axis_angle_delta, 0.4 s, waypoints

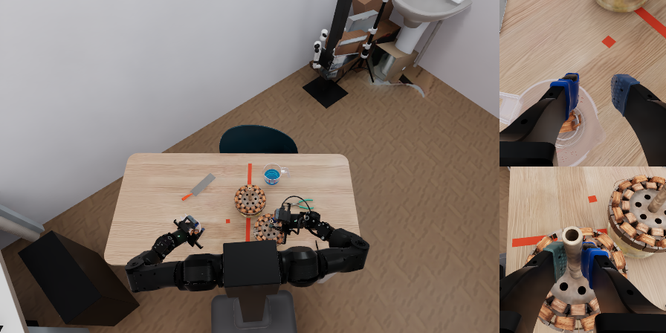R 226 -93 171, 20 79 -58, 97 -24 1, 14. L 245 214 123, 55 -56 -62, -72 -70 -1, 30. Camera -161 -8 1370, 48 -1 -88, -6 -100 -2

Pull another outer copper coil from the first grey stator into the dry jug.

right position: -0.5 -0.4 -0.8; rotation: -0.84 0.55 -0.01 1.8; gripper: 0.0
left position: -1.8 -6.4 -0.2; rotation: -0.39 0.03 -0.92 2.8; gripper: 3.0
